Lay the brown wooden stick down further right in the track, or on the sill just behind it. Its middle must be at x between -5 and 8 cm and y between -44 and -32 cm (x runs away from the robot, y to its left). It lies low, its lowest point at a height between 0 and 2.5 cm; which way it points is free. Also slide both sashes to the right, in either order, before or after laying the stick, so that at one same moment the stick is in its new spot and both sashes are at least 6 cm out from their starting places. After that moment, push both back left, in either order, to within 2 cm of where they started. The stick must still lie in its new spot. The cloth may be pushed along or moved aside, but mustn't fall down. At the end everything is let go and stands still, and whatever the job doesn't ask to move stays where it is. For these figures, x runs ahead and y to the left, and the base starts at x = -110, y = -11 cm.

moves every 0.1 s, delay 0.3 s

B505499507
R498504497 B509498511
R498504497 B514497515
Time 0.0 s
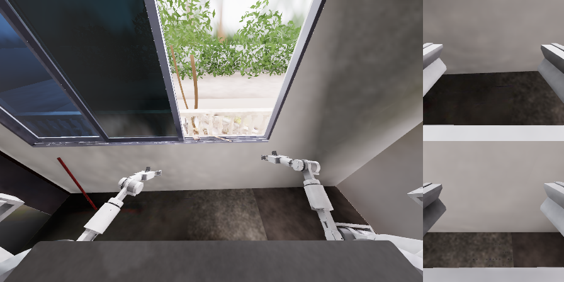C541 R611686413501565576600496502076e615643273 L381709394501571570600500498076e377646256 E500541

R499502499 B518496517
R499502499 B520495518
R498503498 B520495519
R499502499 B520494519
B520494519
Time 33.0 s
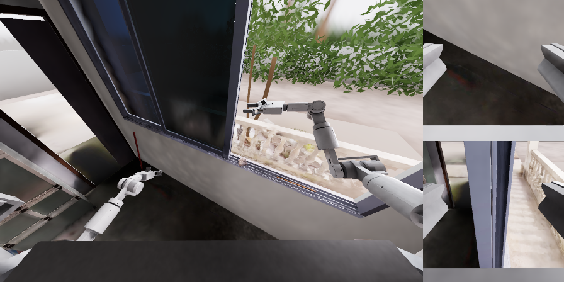C541 R552589425416525549550499587073e638611323 L384712392501571570600500498076e380648254 E500541

hold
hold
hold
hold
hold
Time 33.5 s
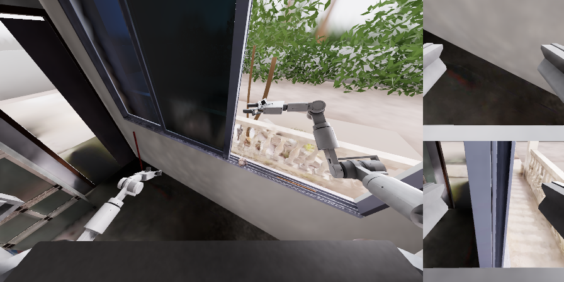C541 R552589425416525549550499587073e638611323 L384712392501571570600500498076e380648254 E500541

done
